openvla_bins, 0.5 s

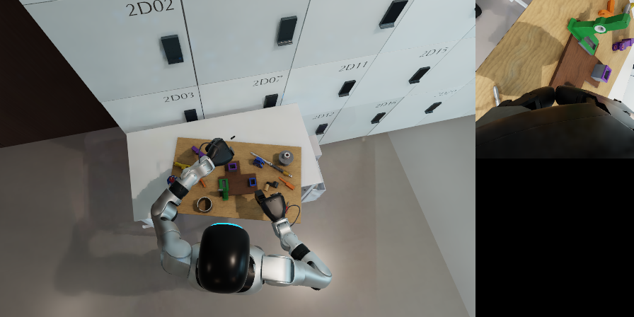R 83 156 1117, -47 -9 88, -45 -83 -33, 0, tips -25 84 130, -23 89 123, -55 42 57. L -72 -18 1117, -13 3 99, 93 -35 13, 0, tips 22 79 124, 27 87 123, 56 43 50. Camera 1181, 1 -36 -93

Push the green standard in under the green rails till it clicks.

93 128 140 161 146 96 0 128 128 128 128 128 128 128 128 128 170 146 152 83 142 118 0 128 128 128 128 128 128 128 128 128
